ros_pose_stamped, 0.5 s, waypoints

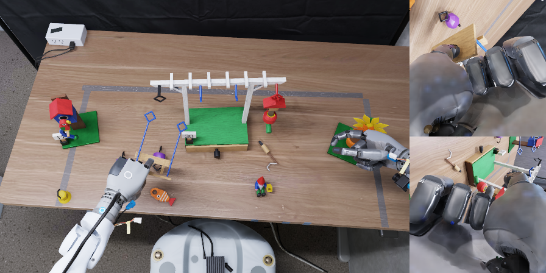R 426 -293 277, -8 94 -32, -74 16 65, 25, tips -46 -149 234, -43 -180 234, -20 -146 137, 1 -146 132, 19 -154 122. L 368 210 172, 43 0 -90, 89 -15 43, 3, tips -28 163 226, -29 174 228, -8 146 136, 12 148 130, 31 153 121. Camera 26 25 1133, 43 2 -90, 5 -100 0
right_pose: {position: {x: 0.4256, y: -0.2927, z: 0.2772}, orientation: {x: -0.352, y: 0.733, z: 0.544, w: 0.207}}
right_gripper: {position: 0.0252}
right_thumb: {thumb_x: -0.0456, thumb_y: -0.1487, thumb_z: 0.2341}
right_index: {index_x: -0.0426, index_y: -0.1804, index_z: 0.2344}
right_middle: {middle_x: -0.0203, middle_y: -0.1457, middle_z: 0.1371}
right_ring: {ring_x: 0.0006, ring_y: -0.1462, ring_z: 0.1316}
right_little: {little_x: 0.0195, little_y: -0.1537, little_z: 0.1220}
left_pose: {position: {x: 0.3683, y: 0.2100, z: 0.1720}, orientation: {x: 0.739, y: 0.636, z: 0.168, w: 0.146}}
left_gripper: {position: 0.0030}
left_thumb: {thumb_x: -0.0279, thumb_y: 0.1630, thumb_z: 0.2259}
left_index: {index_x: -0.0289, index_y: 0.1740, index_z: 0.2277}
left_middle: {middle_x: -0.0078, middle_y: 0.1461, middle_z: 0.1362}
left_ring: {ring_x: 0.0124, ring_y: 0.1479, ring_z: 0.1305}
left_little: {little_x: 0.0310, little_y: 0.1535, little_z: 0.1207}

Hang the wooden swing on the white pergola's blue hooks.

right_pose: {position: {x: 0.4187, y: -0.2039, z: 0.2465}, orientation: {x: -0.165, y: 0.623, z: 0.741, w: 0.189}}
right_gripper: {position: 0.0264}
right_thumb: {thumb_x: -0.0454, thumb_y: -0.1493, thumb_z: 0.2339}
left_pose: {position: {x: 0.3218, y: 0.1239, z: 0.2161}, orientation: {x: 0.795, y: 0.443, z: 0.363, w: 0.201}}
left_gripper: {position: 0.0000}
left_thumb: {thumb_x: -0.0281, thumb_y: 0.1626, thumb_z: 0.2262}
left_middle: {middle_x: -0.0079, middle_y: 0.1462, middle_z: 0.1361}
left_ring: {ring_x: 0.0125, ring_y: 0.1478, ring_z: 0.1306}
